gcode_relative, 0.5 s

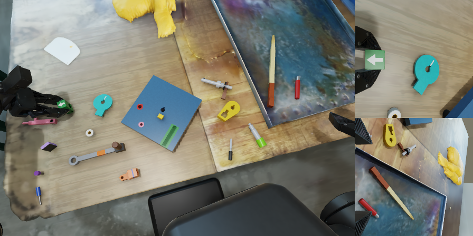R 265 -448 205, 75 29 -59, 36 -93 1, 103. L 529 379 41, 9 -48 -87, -98 -19 1, 30. Camera 170 38 709, 31 -8 -95, -25 -97 0

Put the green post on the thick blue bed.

T2 G91 G1 X0.5 Y0.5 Z40.2 A0.0 B-0.1 C0.0 S0.0
